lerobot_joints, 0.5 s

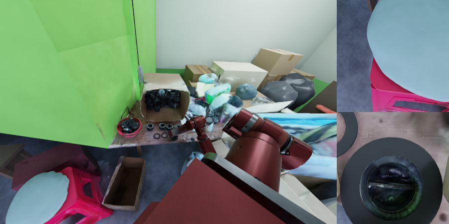R joints 102 -77 -68 -109 9 91 4, 393 -507 58, 44 -19 -88, -40 -92 0, 57. L joints 64 89 -74 -78 8 51 -20, 584 410 31, 74 1 -68, 1 -100 -1, 74. Base. Head -46 43. Camera 103 -55 739, 48 -58 -65, -73 -68 7
{"right_j1.pos": 102.2, "right_j2.pos": -76.7, "right_j3.pos": -67.7, "right_j4.pos": -108.6, "right_j5.pos": 8.7, "right_j6.pos": 90.7, "right_j7.pos": 4.4, "right_grip.pos": 77, "left_j1.pos": 63.9, "left_j2.pos": 88.6, "left_j3.pos": -74.1, "left_j4.pos": -77.5, "left_j5.pos": 8.4, "left_j6.pos": 51.5, "left_j7.pos": -20.1, "left_grip.pos": 100, "forward.pos": 0.0, "left.pos": 0.0, "turn_left.pos": 0.0, "pan.pos": -46.5, "tilt.pos": 42.9}

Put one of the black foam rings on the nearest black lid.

{"right_j1.pos": 102.1, "right_j2.pos": -76.8, "right_j3.pos": -67.8, "right_j4.pos": -108.2, "right_j5.pos": 8.7, "right_j6.pos": 89.8, "right_j7.pos": 4.4, "right_grip.pos": 70, "left_j1.pos": 63.9, "left_j2.pos": 88.6, "left_j3.pos": -74.1, "left_j4.pos": -77.5, "left_j5.pos": 8.4, "left_j6.pos": 51.5, "left_j7.pos": -20.1, "left_grip.pos": 100, "forward.pos": 0.0, "left.pos": 0.0, "turn_left.pos": 0.0, "pan.pos": -46.3, "tilt.pos": 43.0}
